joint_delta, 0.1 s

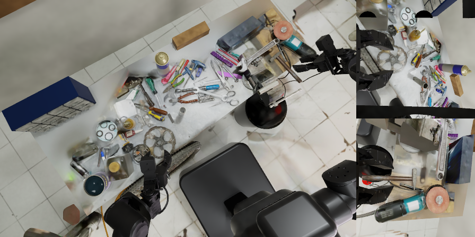R joints -14 -96 31 -90 -77 44 22, 422 -581 98, 35 9 -93, 24 -97 -1, 47. L joints -53 91 -43 -136 128 55 41, 379 240 220, 46 -21 -86, -41 -91 0, 58. Camera 397 134 1110, 8 -5 -100, -49 -87 0

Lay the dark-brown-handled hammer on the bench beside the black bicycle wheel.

R504523497512517498499499 L500500500500500500500501
